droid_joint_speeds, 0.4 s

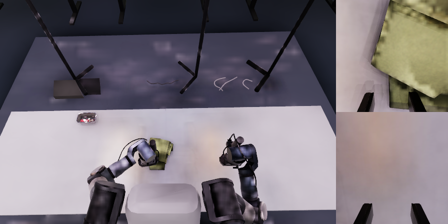R joints -10 -35 -21 -125 -41 110 -80, 255 -366 157, 12 1 -99, -2 -100 -1, 45. L joints -44 31 -43 -94 34 89 27, 294 111 21, 0 0 -100, 16 -99 0, 40. Camera -122 -25 1336, 53 1 -85, -1 -100 -1

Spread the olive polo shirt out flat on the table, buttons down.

[0.00, 0.00, 0.00, 0.00, 0.00, 0.00, 0.00, 0.00, 0.00, -0.01, -0.01, 0.04, -0.01, -0.03, 0.01, 0.14]
